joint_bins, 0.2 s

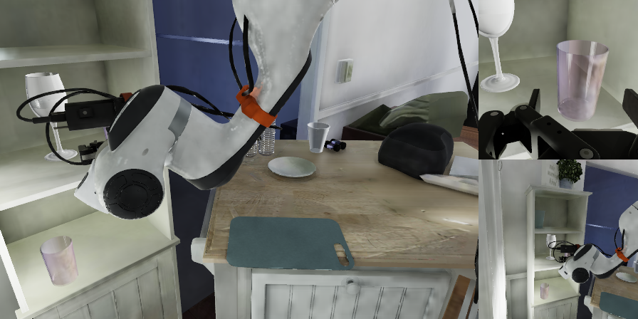R joints 22 20 6 -116 -116 120 -40, 713 172 254, 90 -41 -14, -42 -91 1, 85. Camera 87 479 496, 61 -68 -40, -74 -67 0

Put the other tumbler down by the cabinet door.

128 128 128 128 128 128 128 242
